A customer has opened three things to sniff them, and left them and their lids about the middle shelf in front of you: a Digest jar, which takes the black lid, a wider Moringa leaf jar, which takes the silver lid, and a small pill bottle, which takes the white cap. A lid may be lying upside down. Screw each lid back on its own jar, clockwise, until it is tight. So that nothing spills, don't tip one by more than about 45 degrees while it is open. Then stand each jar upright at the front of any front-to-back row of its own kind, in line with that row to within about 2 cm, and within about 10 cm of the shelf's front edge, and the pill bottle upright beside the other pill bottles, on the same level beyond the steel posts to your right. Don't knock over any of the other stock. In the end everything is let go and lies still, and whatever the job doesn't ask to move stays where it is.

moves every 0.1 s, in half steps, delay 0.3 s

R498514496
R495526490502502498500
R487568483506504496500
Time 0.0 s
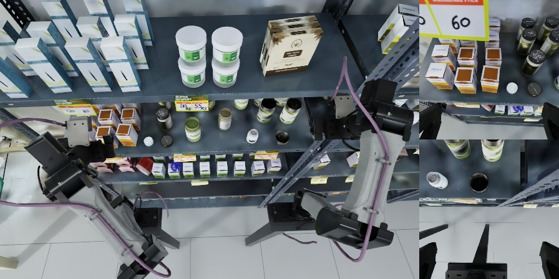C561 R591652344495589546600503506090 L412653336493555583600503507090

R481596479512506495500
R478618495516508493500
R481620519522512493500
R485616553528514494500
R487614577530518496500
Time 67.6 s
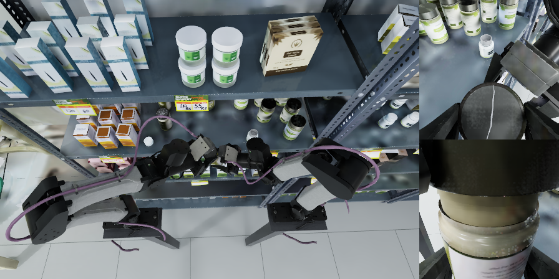C561 R503700339409534522515479597057 L500685338571548552557505418054

R498492502 L496518496496500504490
R498492502 L496516496496500504490
R498492502 L496516496496500504490
R498492502 L496518496496500504490
R498492502 L496516496496500504490
R498492502 L496518496496500504490
R498492502 L494518496496500506490
R498492502 L494518496494500506490
R498492502 L494518496494500506490
R498492502 L494518496494500506490
R498492502 L494518496494500506490
R498494500 L494520496494500506490
R498494500 L494520496496500506490
R498494500 L494520496496500506490
R498494500 L494520496496500506490
R498494500 L494520496496500506490
R498494500 L494520496496500506490
R498494498 L494518496496500506490
R498494498 L494516496496500504490
R498494498 L494516494496502504490
R498494496 L496514494
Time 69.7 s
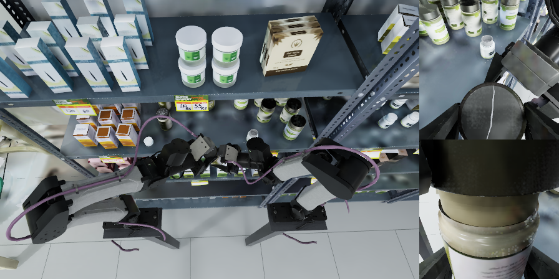C561 R503700340409534523516478596057 L500685339570548552557505418054

R496494496 L496514494
R496494496 L496514494
R496494496 L496514494
R496494496 L496512494
R496494496 L494510494
R496494496 L494506494498502498490
R498494496 L493500492
R498494496 L493498492498502494490
R498494496 L493496492498504494490
R498498496 L495498492498504494490
R500500496 L499498492498504494490
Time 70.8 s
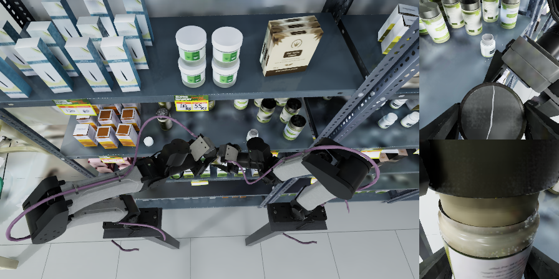C561 R503700340409533523516478596057 L500685338570549552558505418054

R504508498 L501496492500504494490
R504510500 L501496492500504496490
R504510500 L501496492500504496490
R504510498 L500496494500504496490
R504510500 L500496494
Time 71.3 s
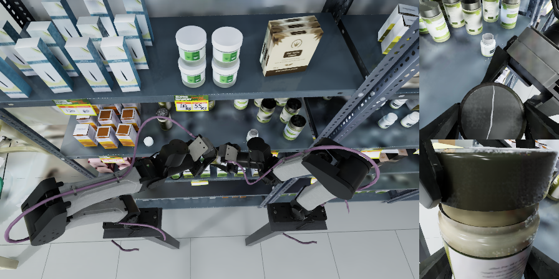C561 R502698340407531522515477596057 L499686338570549552558504418054

R504510500 L500496494
R504510500 L500496494500504496490
R504510500 L500496494
R504510500 L500496494
R504510500 L500496494500504496490
R504510500 L500496494500504496490
R504510500 L501496492500504496490
R504510500 L501496492500504496490
R504510500 L500496494
R504510500 L500496494
R504510500 L500496494
R504508500 L500496494
R504508500 L500494496
R504508502 L500494496
R504506502 L500494496
R504506502 L500494496
R504506502 L500494496
R504506502 L500494496
R504506502 L500492496
R504504504 L502492498
R504504506 L502492498
R504506506 L502494498
R504506506 L502494498
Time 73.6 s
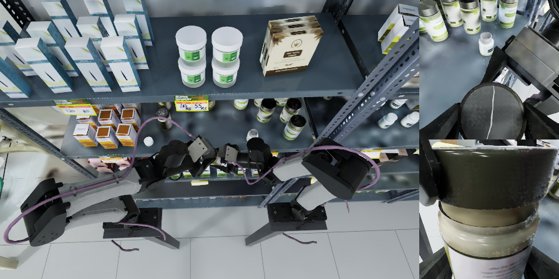C561 R502699339407532520514478596057 L499686337571548551557503418054

R504506504 L502496500
R504504506 L502498500
R504506506 L504504500500502502490
R504504506 L506508500498502504490
R504504506 L506510500
R504504506 L506510502498500506490
R504502506 L506506502
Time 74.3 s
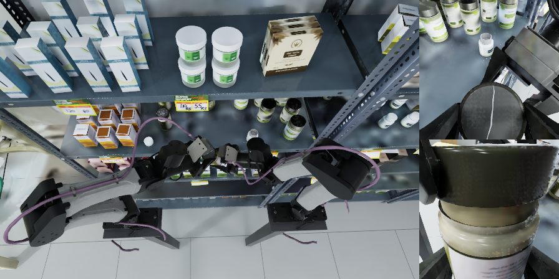C561 R502699339407532520514478597057 L499686337571548551557503418054

R502500506 L504504504
R502498506 L504502504
R502498506 L504502504
R501498508 L504502504
R501498508 L504502504
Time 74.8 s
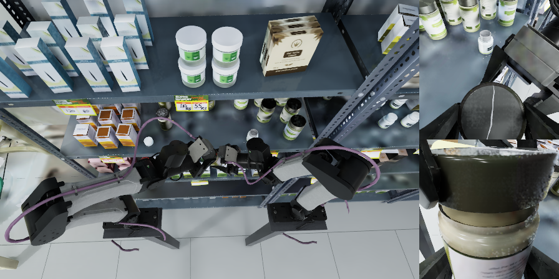C561 R502700339408533520513479597057 L499687337571549551557503418054

R501496508 L502502504
R502498506 L504500504
R502496506 L502500504
R499494508 L502498504
R501494508 L502498504
R501494508 L502498504
R499494508 L502498504
R500494506 L502498504
R500494506 L502498504
R501494508 L502498504
R502494506
R500494506
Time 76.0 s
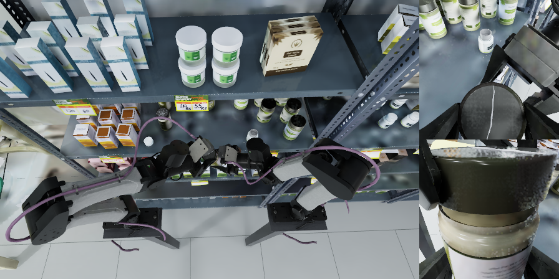C561 R502700339408534520514479597057 L499687337570550551557503418054

R500494504
R500494504
R500494504
R500494504
R500494504
R500494504
R500494504
R500494504 L500498500500500498514
R498494502 L500498500500500498510
R498494502 L496500498500500498531
L494500498500500498522
